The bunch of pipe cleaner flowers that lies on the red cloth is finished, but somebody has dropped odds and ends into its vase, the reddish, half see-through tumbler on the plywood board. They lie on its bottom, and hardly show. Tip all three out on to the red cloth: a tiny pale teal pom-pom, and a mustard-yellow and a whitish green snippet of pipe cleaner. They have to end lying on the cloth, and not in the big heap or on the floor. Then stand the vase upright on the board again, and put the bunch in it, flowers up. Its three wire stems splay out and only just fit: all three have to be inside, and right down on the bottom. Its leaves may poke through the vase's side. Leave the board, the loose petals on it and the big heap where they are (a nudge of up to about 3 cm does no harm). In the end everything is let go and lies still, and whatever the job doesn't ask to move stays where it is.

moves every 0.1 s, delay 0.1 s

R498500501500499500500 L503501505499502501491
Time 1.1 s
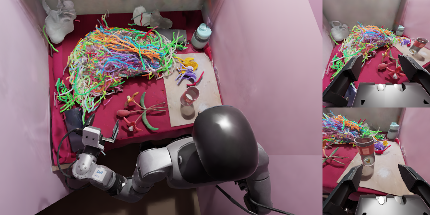C574 R574688299469533589595500532080e599653217 L473666285525526593597495475080e497674223

R497500502501498501500 L506502510499503503491
R496501502501497501500 L508503514498504504495
R495502501501497501500 L509504515498504505500e493495496
R495501501501497501500 L509504515498505505500e492493495
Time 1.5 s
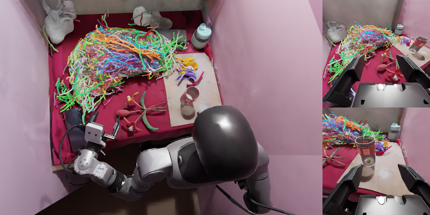C574 R573688300468531589594500534080e599654217 L475667288528528592596497472072e496674223

R495501502501496501500 L511503515499506504500
R495501502501496501500 L510501516500505504500
R496501501501497501500 L508501513499504504500
R496501501501498501500 L507503513498504505491
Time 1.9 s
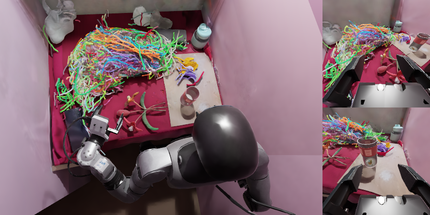C574 R572688301464530588593500538080e600655218 L478668293532531590594501466072e493673223

R495501501501497501500 L507503513498504505491
R495501502501496501500 L508504514498504505494
R495501502501496501500 L509504515498504504500
R495501502501497501500 L509504515498504504500
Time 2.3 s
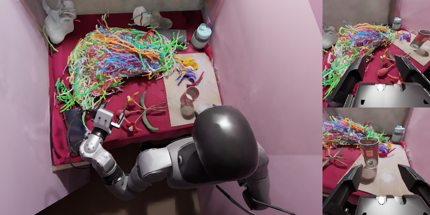C574 R570688301461528588591500541080e600656219 L481670298535535587592505461063e490673226

R495501501501497502500 L508503515498504505500
R495501501501497502500 L508503514498504505500
R496501501501497502500 L507503512499504504500
R496501502501497501500 L507503512499504504491
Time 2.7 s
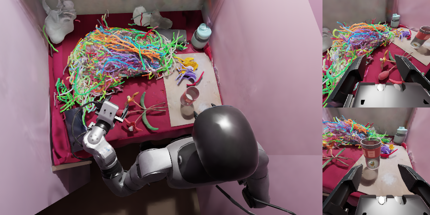C574 R569688302458526587590500543080e601658221 L484671302538538584590508456063e487672229

R495501502501497501500 L507503513499504505491e489495506
R495501502501497501500 L508503515498504505495e488495508
R495501501501496501500 L509503515498504505500
R495501501501496501500 L510503515499504504500
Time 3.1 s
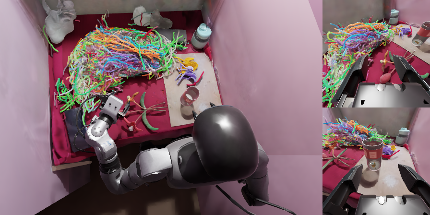C574 R567689303455525586589500546080e601659222 L487672307540542582587512451055e484671231

R495501501501496502500 L508505514498504505500
R495501502501497502500 L507504514498504505500
R496501502501498501500 L505503511499502504500
R496501502501497501500 L506504510499502504491
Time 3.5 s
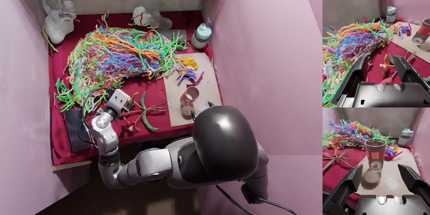C574 R566689303452523585587500549080e601660223 L490674311542546578583515447055e481670236

R495500502501497501500 L508504510498502504491
R495500502502496502500 L510504512498503506495
R495501502501496502500 L510504512498503506500
R495501502501496502500 L511504512498504506500
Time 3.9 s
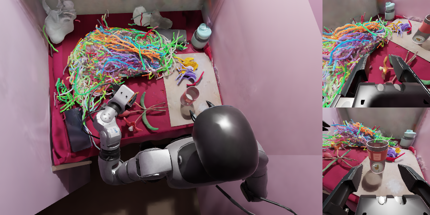C574 R564689304448521583585501553080e602662225 L494676315543550575580517443047e479670240

R495501502501497501500 L511503512499504506500
R495501501501497501500 L509504511499503506500
R497500501 L509505509498502506491
L510504509498502506491
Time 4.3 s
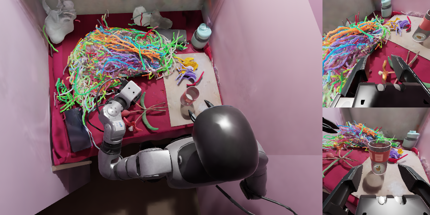C574 R562689305446519582583501555080e602663226 L498678318544554572576520438044e478669244

L511504509498502507494
L512504508499502507500
L512504508499502507500
L512504508499502507500
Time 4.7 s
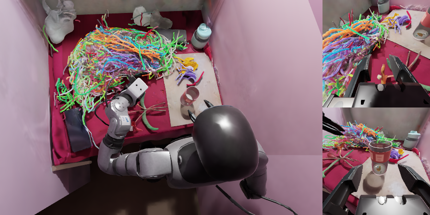C574 R562689305445519581583501556080e602663226 L503680320542559568572523435039e477668249

L511503508499502507500
L511503508499502506492
L511503508499502506492
L512503508499502507495
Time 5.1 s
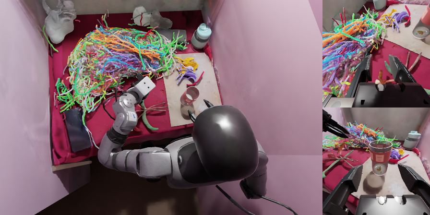C574 R562689305445519581583501556080e602663226 L508682322541564565568526431032e477667255

L512504508499501507500
L512505508499501507500
L512504508499502506500
L511504508499502507500
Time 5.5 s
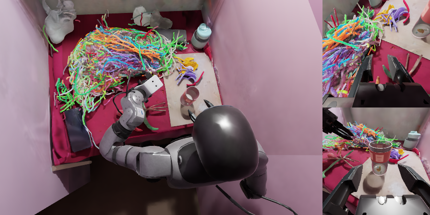C574 R562689305445519581583501556080e602663226 L514685324539569561564528428031e477666260

L506501506509517519500
L502499505518532532500
L500495504524544540500
L506494504525548541500
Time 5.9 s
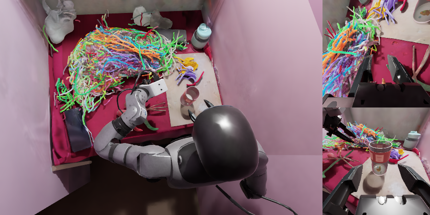C574 R562689305445519581583501556080e602663226 L513687324534572560528553420031e473659261

L506494504525549541500
L505495503526550542500
L503495503526550543500
L502496503525549543500
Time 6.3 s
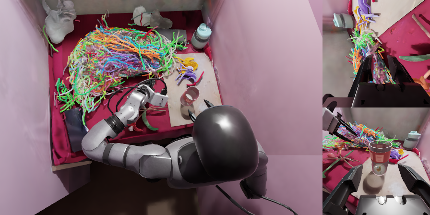C574 R562689305445519581583501556080e602663226 L514686324535572560454569445031e468649261

L501496503525549543500
L499497503525548544500
L497498503525547544500
L497498503525547544500
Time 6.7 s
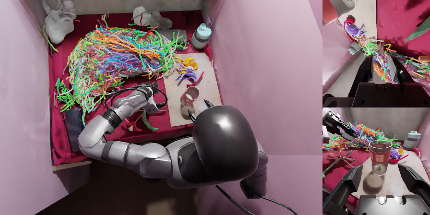C574 R562689305445519581583501556080e602663226 L516686324536571560409542505031e467643263

L494498498513533533500
L492497492500518523500
L494495490494507513500
L494495489491505511500
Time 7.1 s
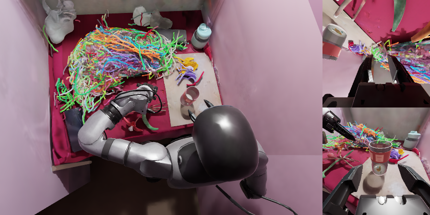C574 R562689305445519581583501556080e602663226 L514686321531578554408511537031e468640266

L495496488490504511500
L495495490491504510500
L496496489490503509500
L495496488489504510500
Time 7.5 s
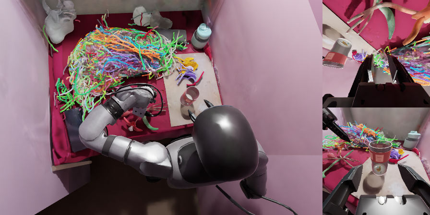C574 R562689305445519581583501556080e602663226 L513687316524588541409505542031e469637270

L496495490491503509500
L495496489490503509500
L495496488490503510500
L497495490491504509500
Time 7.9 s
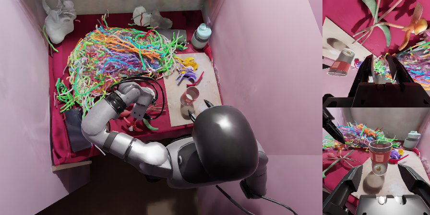C574 R562689305445519581583501556080e602663226 L511687311514595528411500546031e471635274

L496496489490504509500
L496496488489504510500
L496495490490503509500
L496497489491503508500
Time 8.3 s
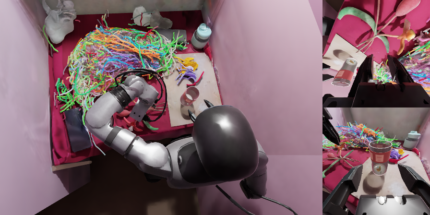C574 R562689305445519581583501556080e602663226 L510687306503599514414495552031e474633278

L495498488491503508500
L496498488491503509500
L497499490492502508500
L497501491494502506500
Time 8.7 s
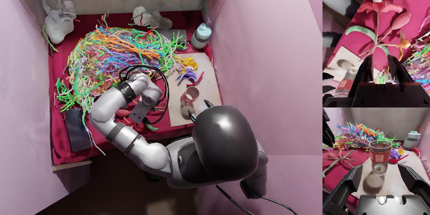C574 R562689305445519581583501556080e602663226 L508687300493600502417493556031e476631281

L496501493495502505500
L497500495496502504500
L498499496497502504500
L499498499499501503500
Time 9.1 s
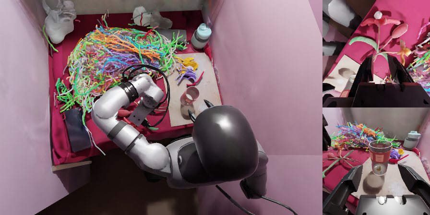C574 R562689305445519581583501556080e602663226 L506689296486599494419492559031e478631282

L500498500499501502500
L500499501500500502500
L500499501500500502500
L500499501
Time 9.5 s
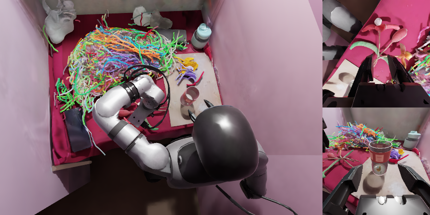C574 R562689305445519581583501556080e602663226 L504690294483598491420491560031e478631283

L501499501500500501500
L501499501
L500499501500500501500
L500499501500500501500
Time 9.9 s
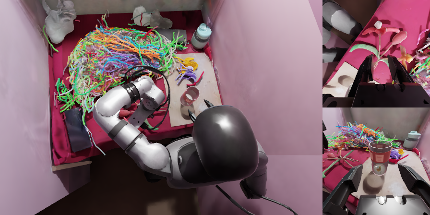C574 R562689305445519581583501556080e602663226 L504691293481598490421491560031e478632283

L500500500500501502500
L500500500500501502500
L500500500500500501500
L500500501500500501500
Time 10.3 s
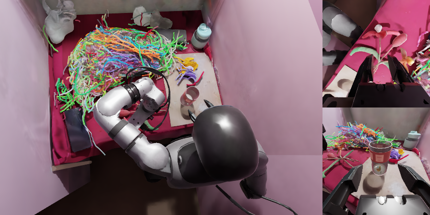C574 R562689305445519581583501556080e602663226 L503692291478597488422490561031e479632284

L501500501500500501500
L501499502
L501498503e503494502
L502497504e503493502
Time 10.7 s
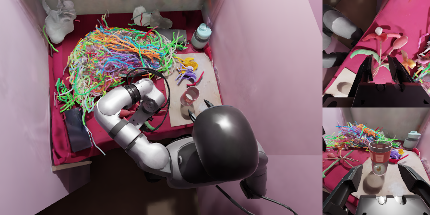C574 R562689305445519581583501556080e602663226 L503693290477596486422490562031e479632284

L501497505
L501497505
L502496506
L502497506
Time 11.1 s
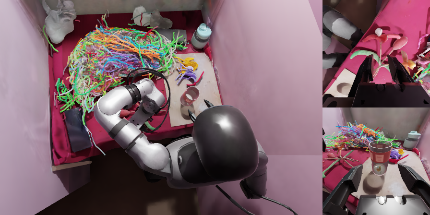C574 R562689305445519581583501556080e602663226 L502693290476596487422489562031e479631284

L501498504
L501499502
hold
hold
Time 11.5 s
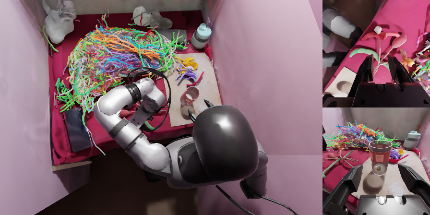C574 R562689305445519581583501556080e602663227 L503693291477597488422489562031e479631284

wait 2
R497501505 L499505501
R494502510 L498510501500501501500
R491503513500499500500 L497514501
R493504511 L498512501501501502500
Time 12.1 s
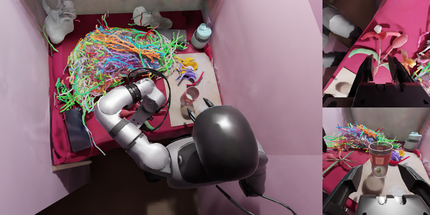C574 R560689308444518581582501557080e602665229 L503695291476596488423489562031e479633284

R493504511 L497511501
R493504512499500500500 L498512501
R492505513 L497514500501501501500
R494504511 L498511501
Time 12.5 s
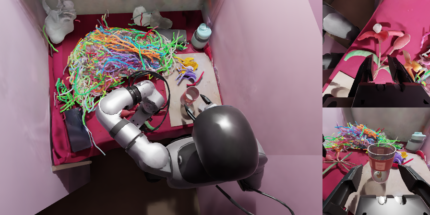C574 R558690312443518580581501558080e601668233 L502699292475596489423487562031e480636284

R493505511499500499500 L497510501501501501493
R492504512 L497511500500500500493
R492505512 L497512498
R495504507 L498507499
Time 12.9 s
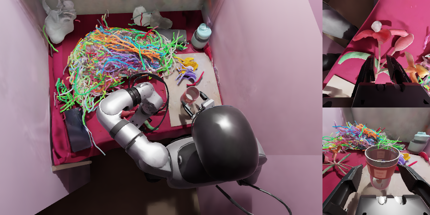C574 R555690316442518580581501559080e600671236 L501703292475596490423486562025e480638284

R498503503 L499503499
R499501501500500500468 L499501499500501500475
R499500501500500500468 L499501499500501500475
R499500501500500500480 L500501498499501500488
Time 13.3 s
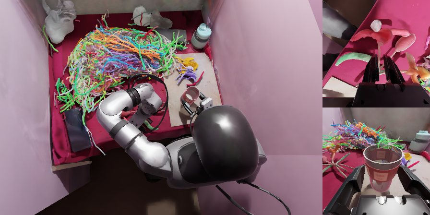C574 R555691316443519580581501558060e599672238 L501703292475596491423486562004e479639284

R499500501500500500490 L499501497
R499500500500499500489 L500501498
R500500500500500500489
R500493501 L498492501500500500497
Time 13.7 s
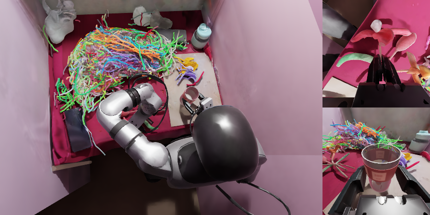C574 R555691317443519580581501558060e599672238 L501703292475596490423486562003e479638284

R500487502 L497483503
R499482507 L496476508504500500497
R499480512 L494476511507500501497
R499481517 L492477513510500501497
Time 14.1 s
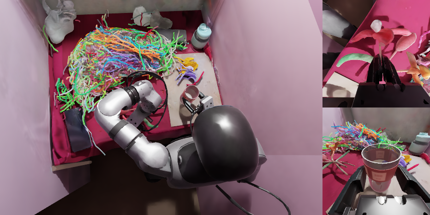C574 R554687318442520579581501559060e600672240 L499697294475597494423484561004e478634283

R499482518 L492477515511500500497
R500488512 L496484511508501500497
R501494506 L499492506504501500497
R502497502 L501497503
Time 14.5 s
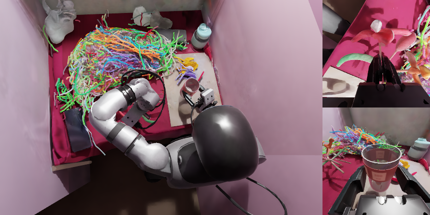C574 R553684323442520579581501559060e600674244 L497692297474597502423478560004e476631281

R502496502 L501498503
R502496502 L501498503
R501496501 L501498503
R501497501 L501498502
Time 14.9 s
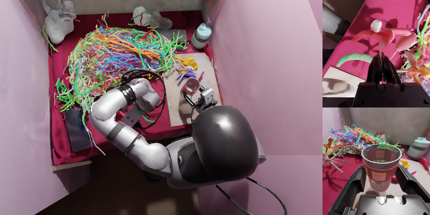C574 R553683323442520579581501559060e600674244 L497692298475597502423478560004e476631281

R500497501
R500498501
hold
hold
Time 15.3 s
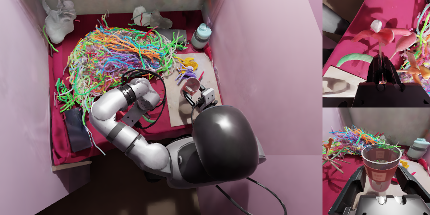C574 R553683323442520579581501558060e600674244 L497691298475597503423478560004e476630281

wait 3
L499497505502499500497
L499493510505498500497
L499490513506498500497
L498490514507497501497
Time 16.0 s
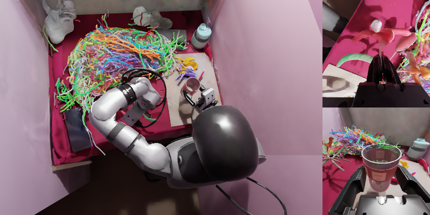C574 R553683323442519579581501558060e600674244 L498689300475596507423476559004e476629281

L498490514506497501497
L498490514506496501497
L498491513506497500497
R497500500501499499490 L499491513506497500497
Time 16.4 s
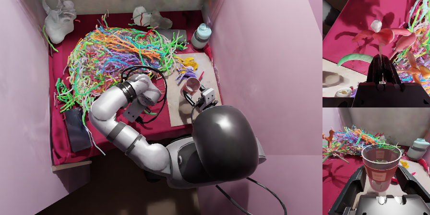C574 R553683323442519579581501558060e600674244 L497686305473596513421471554004e477628281

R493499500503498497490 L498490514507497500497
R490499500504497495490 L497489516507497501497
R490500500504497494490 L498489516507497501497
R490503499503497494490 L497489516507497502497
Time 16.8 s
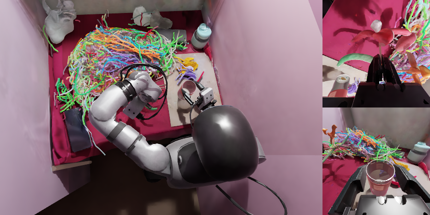C574 R551681324441517579580496560060e600674246 L497683309473594519420467550004e477626281

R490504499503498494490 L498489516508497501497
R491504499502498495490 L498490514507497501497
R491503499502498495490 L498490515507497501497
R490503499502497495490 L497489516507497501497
